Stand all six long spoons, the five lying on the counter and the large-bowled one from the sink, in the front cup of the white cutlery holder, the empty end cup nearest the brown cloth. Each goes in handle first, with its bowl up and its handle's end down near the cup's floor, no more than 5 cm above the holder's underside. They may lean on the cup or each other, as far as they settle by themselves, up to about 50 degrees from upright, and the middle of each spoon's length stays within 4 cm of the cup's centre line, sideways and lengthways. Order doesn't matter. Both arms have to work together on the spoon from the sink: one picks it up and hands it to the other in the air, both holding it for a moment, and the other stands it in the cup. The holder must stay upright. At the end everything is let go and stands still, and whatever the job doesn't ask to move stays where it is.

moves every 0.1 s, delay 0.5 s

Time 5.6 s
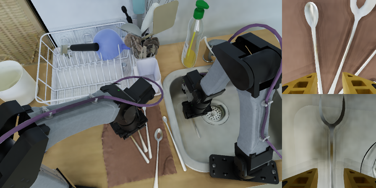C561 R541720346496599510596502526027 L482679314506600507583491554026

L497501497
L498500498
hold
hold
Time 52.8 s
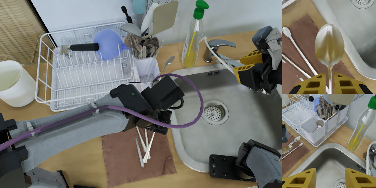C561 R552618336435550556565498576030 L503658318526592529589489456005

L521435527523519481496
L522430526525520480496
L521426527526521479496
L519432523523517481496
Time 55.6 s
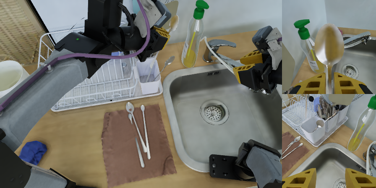C561 R552618336435550556565498576030 L511611356583537541542506409005

L499502501
L499502501
L499502501
hold
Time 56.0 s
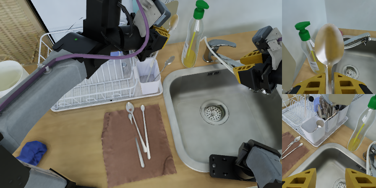C561 R552618336435550556565498576030 L510610356584536541542507409005

L500502501
hold
L500502500
L499502500
L499503500
L498516506
L497530512
L497539515
L499553513
L502561510497501501496
L504560507497502500496
L501558502
L499555498
L498547496
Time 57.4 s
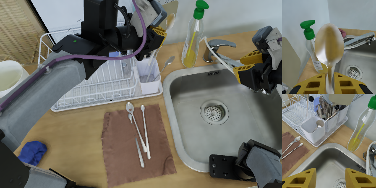C561 R552618336435550556565498576030 L508612358583535544544509410005

L499544496
L499541496
L499540495
L499539494
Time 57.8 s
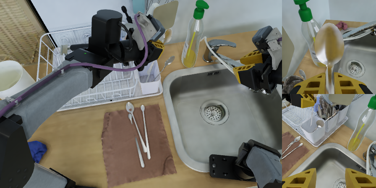C561 R552618336435550556565498576030 L507629359582537543544507411005

L500530495498502500518
L501524496498502500518
L501520496498502500513
L501522495497502501500
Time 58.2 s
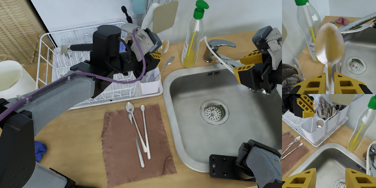C561 R552618336435550556565498576030 L506636359582536544544508411005

L500525495496502502500
L500526494495502502500
L494519485489498504500
L487506477484493507500
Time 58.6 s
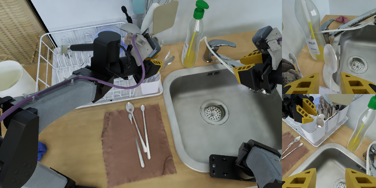C561 R552618336435550556565498576030 L506638358583534545544509411022

L485500467480489509500
L483498460477485510500
L486508456475483511500
L486523455472481512500
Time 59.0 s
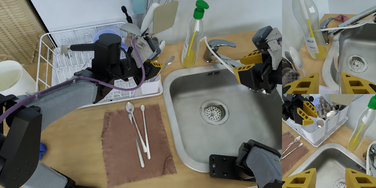C561 R552618336435550556565498576030 L506642358583536543543508410022

L484534456470479514500
L481537457471478514500
L481535460473476514500
L480533462475475513500
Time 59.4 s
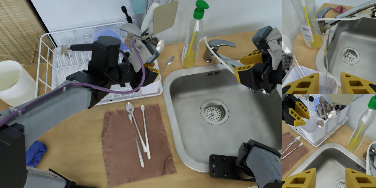C561 R552618336435550556565498576030 L503641350578546543549499413022

L480533466477474513500
L479533469478474513500
L479533473480473513500
L479533476480473514500
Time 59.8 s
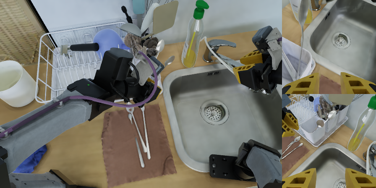C561 R552618336435550556565498576030 L502649336564566539563484424022

L479536479481472515500
L479538482481471515500
L480533487484470515500
L481526492486471514500
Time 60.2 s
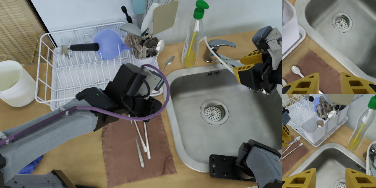C561 R552618336435550556565498576030 L501657327553577535576477439022

L484515496491477512500
L487508500494478511500
L489505501496479510500
L490506501496480511500
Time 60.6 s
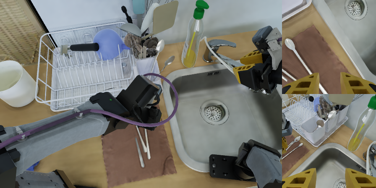C561 R552618336435550556565498576030 L499668321537588529589476461022

L488507500496482511500
L488506500497483511500
L488505500498484511500
L488504500498485511500
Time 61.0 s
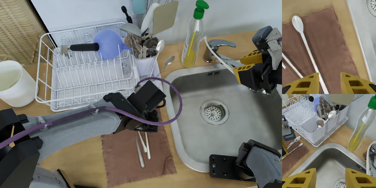C561 R552618336435550556565498576030 L497675319524594526597480483022

L489503500499486510500
L488500500500489509500
L489498499500493508500
L489496498500495508500
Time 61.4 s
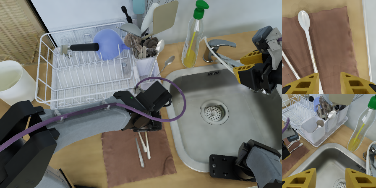C561 R552618336435550556565498576030 L497678320516596524599484498022

L490496498500496508500
L490496498500497508500
L490496498500497508500
L490497497500498507500
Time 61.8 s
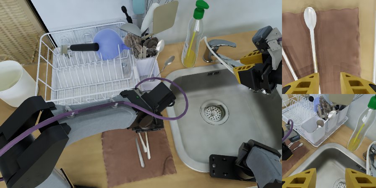C561 R552618336435550556565498576030 L496681321511597524599487508022

L490499497499498506500
L491501496499499505500
L495500497
L498500499
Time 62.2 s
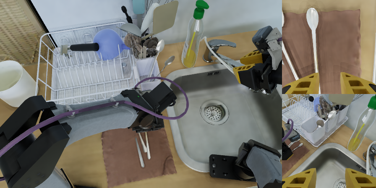C561 R552618336435550556565498576030 L496680321509597524599488510022

hold
hold
hold
L500507499499501501500
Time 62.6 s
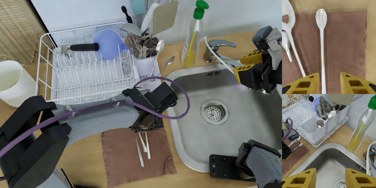C561 R552618336435550556565498576030 L494679320503597525599494512022

L498513498497501503500
L497516497496501504500
L497515497497501504500
L498513497497501503500
L498512497497501503500
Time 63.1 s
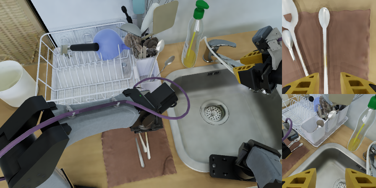C561 R552618336435550556565498576030 L493679320502597524599495512022

L499509498498501502478
L499509498498501501478
L497509497498501501493
L497509496
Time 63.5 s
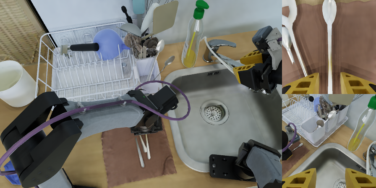C561 R552618336435550556565498576030 L492684319497598520599500512022

L497509496
L497509496
L499502498500501499496
L501495500501501497496
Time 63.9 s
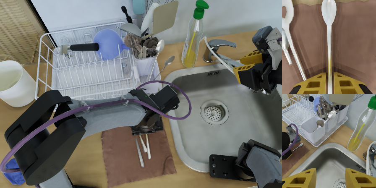C561 R552618336435550556565498576030 L493685319496598520599501512005

L502484499506505494496
L503474498511510491496
L506463498515515487496
L512454502519517485496
L518449508522518483496
L520448511523518483496
L519448512523518484496
L518447514523518484496
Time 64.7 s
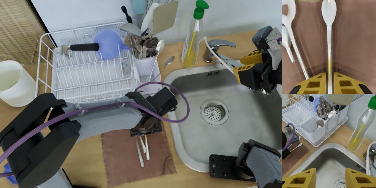C561 R552618336435550556565498576030 L491683318500597522600499508005

L518444517523519484496
L518442518523520484496
L519440520523521483496
L517440521522521483496
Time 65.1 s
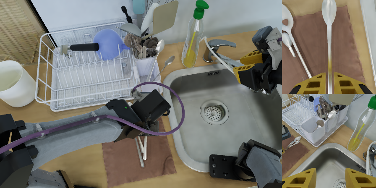C561 R552618336435550556565498576030 L494672317516592535599486490005

L517439522523522483496
L518438522523523482496
L520436523524524482496
L520432524525524481496
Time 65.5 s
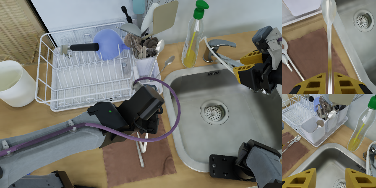C561 R552618336435550556565498576030 L498659322535581547592479468005

L521429525527525481496
L522424527528526480496
L521431520524521482496
L521432521525521483496
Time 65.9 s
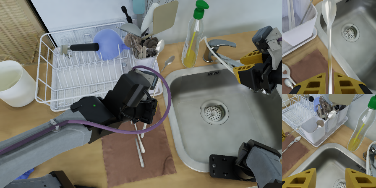C561 R552618336435550556565498576030 L499651328547572550585476453005

L520436521525523483496
L518435527527524483496
L517432528529525482496
L517431524531527482496
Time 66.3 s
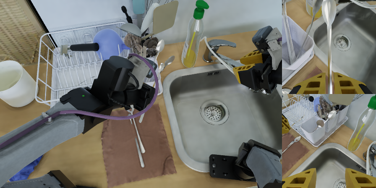C561 R552618336435550556565498576030 L500643336562561549574475437005

L517431522532528482496
L515433520532528483496
L513434518532527484496
L510442507527522487496
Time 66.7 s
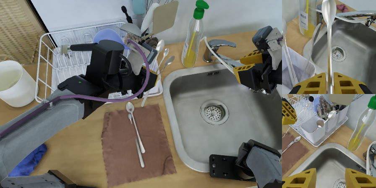C561 R552618336435550556565498576030 L503636344575549545561477424005

L508450498522516490496
L506458492518511492496
L504462493515508493496
L503464495514506493496
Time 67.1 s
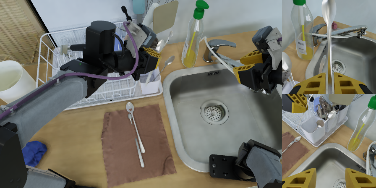C561 R552618336435550556565498576030 L506627355589532534540485410005

L502465496513506494496
L502468497512504494496
L500474498510503496496
L498484498506501497496
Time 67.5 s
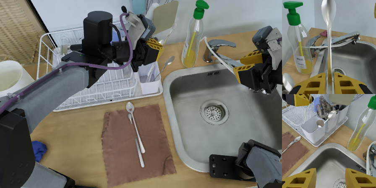C561 R552618336435550556565498576030 L508624356592526528531490406005

L498489498503500499496
L498492498
L499495499
hold
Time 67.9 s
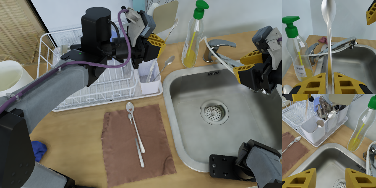C561 R552618336435550556565498576030 L509618356595520525526496404005

L500502500
L500503500
L499503500
L499503501
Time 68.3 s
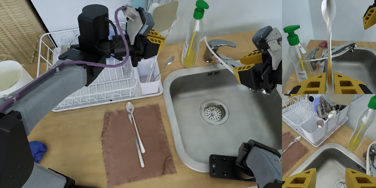C561 R552618336435550556565498576030 L509614355595517525525500403005

L499503500
L500503500
L500503500
L499503500
L499502501
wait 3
